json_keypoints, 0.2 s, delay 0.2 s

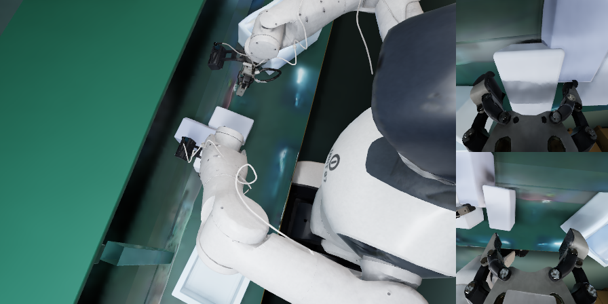R 394 -291 188, 23 2 -97, 9 -100 0, 120. L 412 -28 64, 20 -6 -98, -6 -100 5, 120. Camera 285 204 1091, 8 -26 -96, -95 -30 0
{"right": {"points": [366.8, -293.2, 304.7, 387.7, -221.2, 187.7, 400.5, -360.7, 188.0]}, "left": {"points": [388.4, -20.8, 181.8, 407.8, -97.5, 67.7, 416.6, 41.8, 61.1]}}

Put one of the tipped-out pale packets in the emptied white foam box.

{"right": {"points": [366.9, -293.3, 304.7, 387.9, -221.4, 187.8, 400.5, -360.7, 188.0]}, "left": {"points": [381.3, -20.4, 182.0, 402.2, -83.3, 67.2, 408.6, 29.0, 62.1]}}
